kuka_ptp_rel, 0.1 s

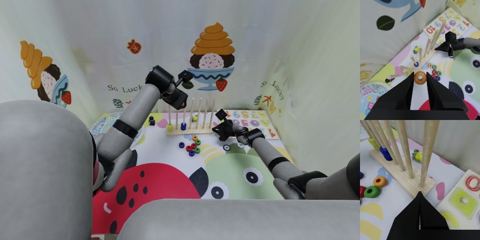R joints -9 13 -11 -67 -7 9 -39, 618 -114 23, 55 58 -60, 72 -69 0, 0. L joints -19 17 -22 -114 -7 78 -41, 587 57 226, 42 -39 -82, -68 -73 0, 28. Torso joints 690. Base. Camera 64 58 674, 69 1 -72, 1 -100 0

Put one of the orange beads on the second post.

L: PTP_REL {A1 -3.02, A2 0.50, A3 0.53, A4 2.49, A5 0.33, A6 -1.25, A7 -1.70}
L: GRIP(0.0)
